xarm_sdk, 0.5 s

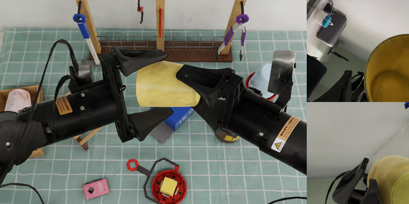R 211 -47 446, 59 78 -23, -9 -22 -97, 60. L 221 2 435, 44 -89 -14, 50 12 86, 94. Camera -4 -1 862, 41 2 -91, 2 -100 -2
right.set_servo_cartesian([211.0, -46.6, 445.6, -103.5, -3.2, -36.4])
right.set_gripper_position(510)
left.set_servo_cartesian([220.6, 1.7, 434.9, 99.4, 29.8, 31.2])
left.set_gripper_position(792)

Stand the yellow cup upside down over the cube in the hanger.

right.set_servo_cartesian([211.0, -46.6, 445.6, -103.4, -3.2, -36.4])
right.set_gripper_position(395)
left.set_servo_cartesian([210.1, 21.0, 436.6, 99.3, 29.8, 31.2])
left.set_gripper_position(809)
